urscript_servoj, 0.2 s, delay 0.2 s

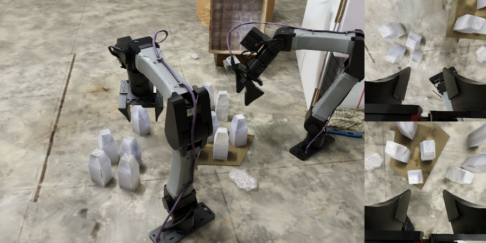R joints 32 71 67 -54 -18 -30, 220 -126 186, 25 53 -81, 92 -38 3, 78. L joints -4 80 92 -83 11 30, 253 277 243, 31 -21 -93, -58 -81 -1, 78. Camera -499 677 836, 65 -48 -59, -59 -81 0
servoj([0.5632, 1.2461, 1.1756, -0.9495, -0.3218, -0.5307]) # right
rq_move(26) # right
servoj([-0.0692, 1.4023, 1.6131, -1.4454, 0.1936, 0.5205]) # left
rq_move(26) # left

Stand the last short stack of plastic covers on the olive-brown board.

servoj([0.3937, 1.2798, 1.3402, -1.2219, -0.4405, -0.7410]) # right
rq_move(25) # right
rq_move(24) # left
